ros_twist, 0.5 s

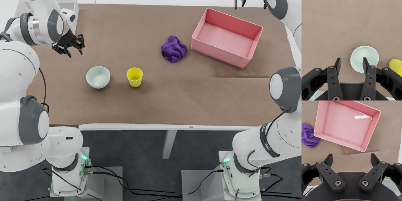R 548 -396 360, 6 -1 -100, -12 -99 0, 88. L 429 374 183, 4 -11 -99, 28 -95 12, 50. Camera -276 30 1121, 45 0 -89, 1 -100 1

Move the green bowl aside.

right_twist: {linear: {x: 0.000, y: 0.000, z: 0.000}, angular: {x: 0.00, y: 0.00, z: 0.00}}
right_gripper: {position: 0.088}
left_twist: {linear: {x: -0.071, y: -0.026, z: -0.079}, angular: {x: -0.07, y: 0.00, z: 0.18}}
left_gripper: {position: 0.050}
